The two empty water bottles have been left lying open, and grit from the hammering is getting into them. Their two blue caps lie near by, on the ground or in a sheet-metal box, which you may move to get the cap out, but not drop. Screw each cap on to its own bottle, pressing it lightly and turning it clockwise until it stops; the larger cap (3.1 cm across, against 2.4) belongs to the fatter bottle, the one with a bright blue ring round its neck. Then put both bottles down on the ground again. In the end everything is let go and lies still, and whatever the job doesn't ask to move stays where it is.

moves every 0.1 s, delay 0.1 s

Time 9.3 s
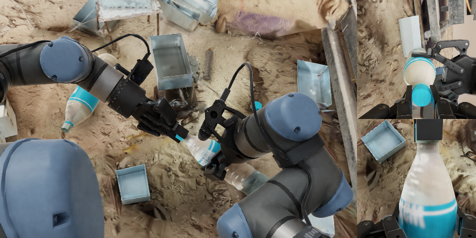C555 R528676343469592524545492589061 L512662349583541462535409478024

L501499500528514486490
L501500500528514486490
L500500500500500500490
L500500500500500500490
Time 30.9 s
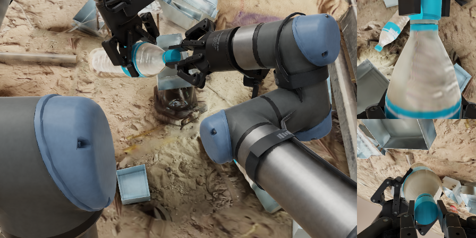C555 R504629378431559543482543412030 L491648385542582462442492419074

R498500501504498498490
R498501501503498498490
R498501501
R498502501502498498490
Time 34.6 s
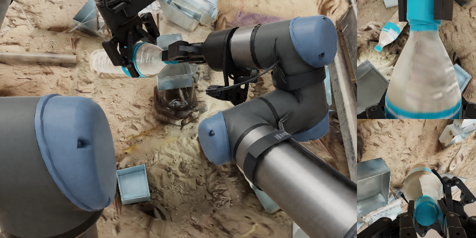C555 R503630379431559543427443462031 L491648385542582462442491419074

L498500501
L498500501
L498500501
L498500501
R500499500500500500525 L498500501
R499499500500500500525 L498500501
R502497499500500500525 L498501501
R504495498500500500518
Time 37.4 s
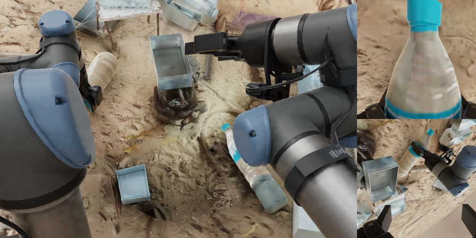C555 R517617370433560544425445462087 L439709402500600499405500531074

L500502499
L500502499
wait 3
L500501500500500500514
L500500500500500500514
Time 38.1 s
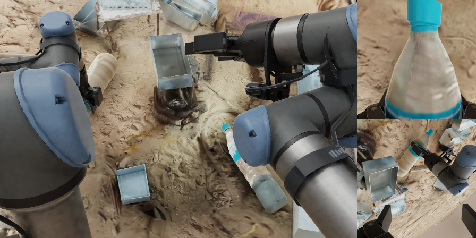C555 R517617370433560544425445462087 L439710402500600499405500531074

L500500500500500500514
L500499500500500500508
L500492500
L500484500
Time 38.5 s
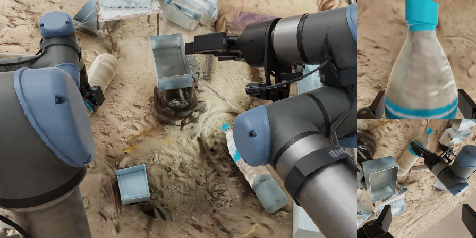C555 R517617370433560544425445462087 L439710401500600499405500531087

L500461501
L500444502
L500432502
L500433502
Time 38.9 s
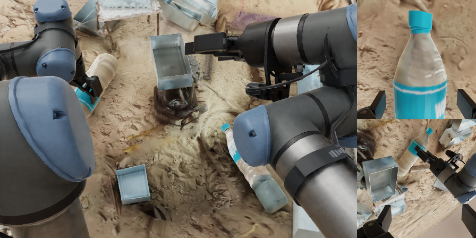C555 R517617370433560544425445462087 L439697401500600498405501531087

L500449502
L500464502
L500484501
L500490501
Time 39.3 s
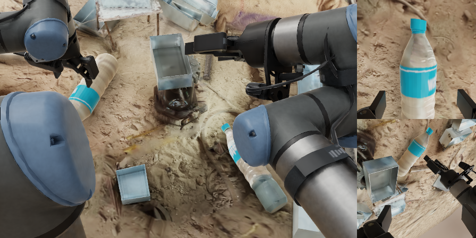C555 R517617370433560544425445462087 L439680402500600499405501531087

L501497500
L501497501
L500497501
L500498501
L500498500
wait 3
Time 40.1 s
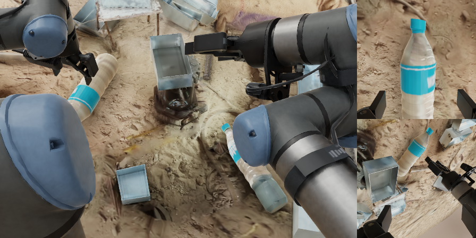C555 R517617370433560544425445462087 L439679402500600499405500531087

hold
hold
hold
hold
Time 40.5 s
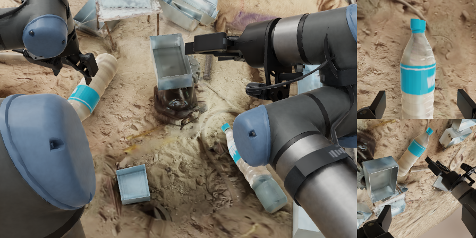C555 R517617370433560544425445462087 L439679402500600499405500531087

hold
hold
hold
hold
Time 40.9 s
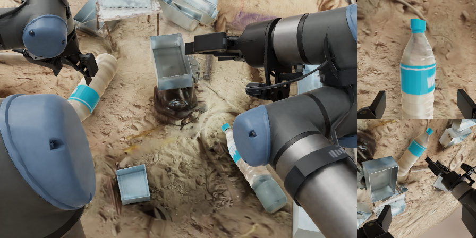C555 R517617370433560544425445462087 L439679402500600499405500531087

hold
hold
hold
hold
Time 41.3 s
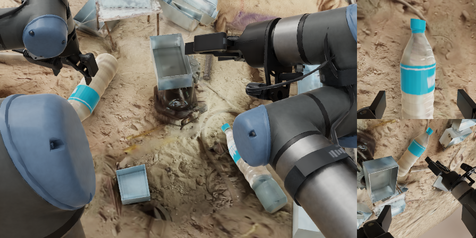C555 R517617370433560544425445462087 L439679402500600499405500531087

done
